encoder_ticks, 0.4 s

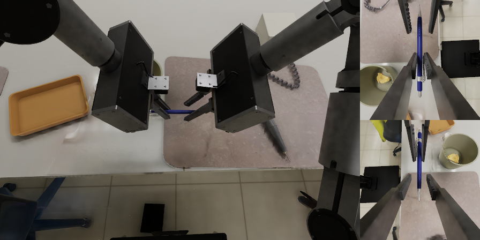R joints 151 -106 -75 -64 14 119 -74, 464 -74 173, 2 55 -84, 100 -5 -1, 30. L joints -143 -109 136 -67 -43 95 32, 465 -21 166, -2 -40 -92, -100 5 0, 12. Camera 269 -41 555, 41 -3 -91, -4 -100 1
3766,840,1195,1319,2207,3399,1205,30,416,807,3596,1284,1557,3134,2417,12

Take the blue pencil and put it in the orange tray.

3804,866,1210,1289,2215,3473,1207,55,416,807,3596,1284,1557,3134,2417,1
